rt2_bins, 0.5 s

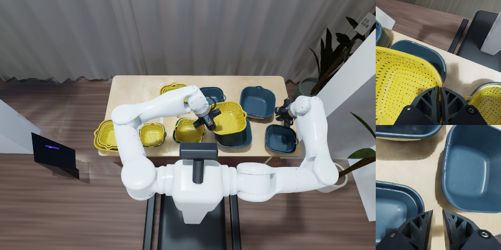R 435 -468 149, 29 19 -94, 96 -9 28, 12. L 338 -95 185, -18 -41 -89, -42 85 -31, 1. Camera -193 31 1240, 46 0 -89, 1 -100 0

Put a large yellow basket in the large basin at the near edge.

0 128 128 128 128 128 128 217 122 107 122 129 129 111 255
